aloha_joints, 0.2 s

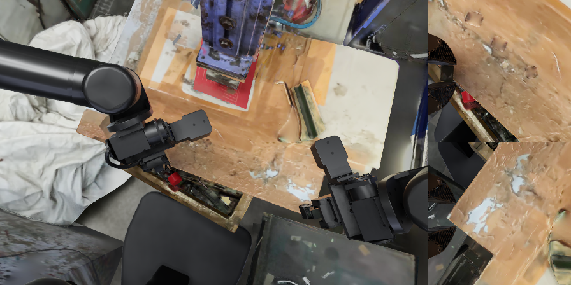R joints -95 -67 103 -118 -132 72 -46, 301 -266 63, -1 0 -100, 62 -79 -1, 31. L joints -84 42 -102 -117 143 57 66, 279 113 33, 0 0 -100, -73 -68 0, 24. Camera 227 -41 760, 18 6 -98, 36 -93 1
[-1.474, 0.737, -1.784, -2.035, 2.493, 0.996, 1.144, 0.23, -1.652, -1.164, 1.804, -2.052, -2.300, 1.253, -0.811, 0.30]

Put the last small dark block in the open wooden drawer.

[-1.463, 0.676, -1.794, -2.052, 2.527, 0.933, 1.187, 0.00, -1.652, -1.164, 1.804, -2.052, -2.300, 1.253, -0.811, 0.31]
